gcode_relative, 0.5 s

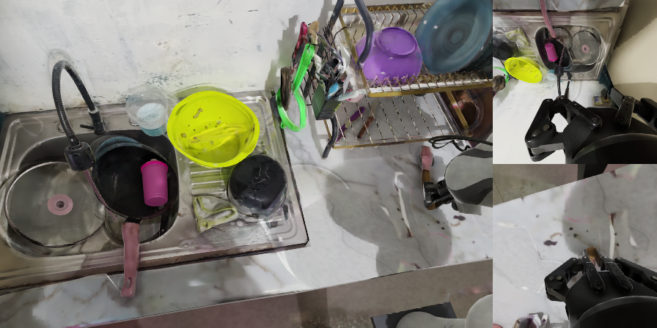R 311 -529 39, -7 2 -100, 26 96 0, 21. L 350 434 400, 49 -3 -87, 1 100 -3, 87. Camera 127 58 794, 43 -14 -89, -17 -98 7

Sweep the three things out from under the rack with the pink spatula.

T1 G91 G1 X-26.7 Y-0.5 Z5.6 A1.4 B1.4 C-2.7 S0.0
